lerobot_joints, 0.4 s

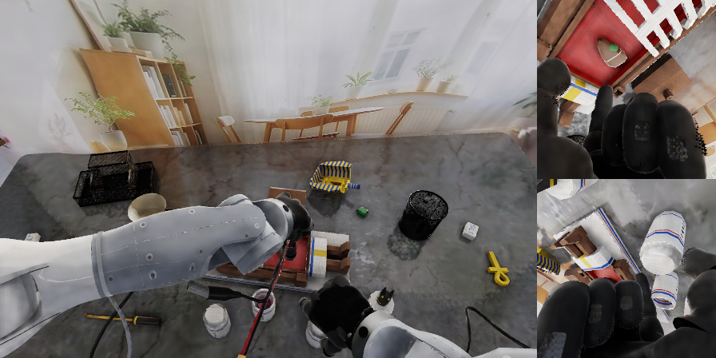R joints -42 -24 -15 -132 -64 37 21, 284 -114 90, -5 17 -98, -96 -27 0, 50, tips -28 -118 220, -12 -176 207, -6 -114 116, 1 -118 100, 4 -112 83. L joints 33 -68 -3 -89 46 22 -36, 443 -59 97, -28 -9 -96, 92 -30 -24, 40, tips -22 143 198, -12 186 191, -14 134 98, -5 130 90, 3 129 80. Camera 93 -19 711, 66 1 -75, -1 -100 -2
{"right_j1.pos": -41.5, "right_j2.pos": -24.4, "right_j3.pos": -14.9, "right_j4.pos": -131.5, "right_j5.pos": -64.1, "right_j6.pos": 37.4, "right_j7.pos": 20.8, "right_grip.pos": 53, "right_thumb_x.pos": -28.3, "right_thumb_y.pos": -118.5, "right_thumb_z.pos": 219.7, "right_index_x.pos": -12.0, "right_index_y.pos": -176.0, "right_index_z.pos": 206.9, "right_middle_x.pos": -6.0, "right_middle_y.pos": -114.4, "right_middle_z.pos": 115.8, "right_ring_x.pos": 1.1, "right_ring_y.pos": -117.7, "right_ring_z.pos": 99.8, "right_little_x.pos": 4.0, "right_little_y.pos": -112.4, "right_little_z.pos": 83.0, "left_j1.pos": 32.7, "left_j2.pos": -68.5, "left_j3.pos": -2.7, "left_j4.pos": -89.5, "left_j5.pos": 45.5, "left_j6.pos": 21.7, "left_j7.pos": -35.9, "left_grip.pos": 43, "left_thumb_x.pos": -22.1, "left_thumb_y.pos": 143.1, "left_thumb_z.pos": 197.9, "left_index_x.pos": -11.9, "left_index_y.pos": 186.1, "left_index_z.pos": 190.9, "left_middle_x.pos": -13.6, "left_middle_y.pos": 134.2, "left_middle_z.pos": 98.0, "left_ring_x.pos": -4.9, "left_ring_y.pos": 129.6, "left_ring_z.pos": 90.4, "left_little_x.pos": 3.1, "left_little_y.pos": 128.5, "left_little_z.pos": 80.1}

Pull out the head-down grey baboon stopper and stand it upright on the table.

{"right_j1.pos": -42.3, "right_j2.pos": -25.5, "right_j3.pos": -15.2, "right_j4.pos": -129.7, "right_j5.pos": -64.1, "right_j6.pos": 37.7, "right_j7.pos": 19.6, "right_grip.pos": 12, "right_thumb_x.pos": -18.0, "right_thumb_y.pos": -126.1, "right_thumb_z.pos": 217.8, "right_index_x.pos": -3.0, "right_index_y.pos": -162.3, "right_index_z.pos": 200.3, "right_middle_x.pos": -5.9, "right_middle_y.pos": -114.4, "right_middle_z.pos": 116.0, "right_ring_x.pos": 1.0, "right_ring_y.pos": -117.7, "right_ring_z.pos": 99.8, "right_little_x.pos": 3.9, "right_little_y.pos": -112.5, "right_little_z.pos": 82.9, "left_j1.pos": 32.7, "left_j2.pos": -68.5, "left_j3.pos": -2.7, "left_j4.pos": -89.5, "left_j5.pos": 45.5, "left_j6.pos": 21.7, "left_j7.pos": -35.9, "left_grip.pos": 45, "left_thumb_x.pos": -21.9, "left_thumb_y.pos": 143.3, "left_thumb_z.pos": 197.8, "left_index_x.pos": -11.8, "left_index_y.pos": 185.9, "left_index_z.pos": 190.8, "left_middle_x.pos": -13.5, "left_middle_y.pos": 134.2, "left_middle_z.pos": 98.1, "left_ring_x.pos": -4.9, "left_ring_y.pos": 129.6, "left_ring_z.pos": 90.4, "left_little_x.pos": 3.1, "left_little_y.pos": 128.5, "left_little_z.pos": 80.1}
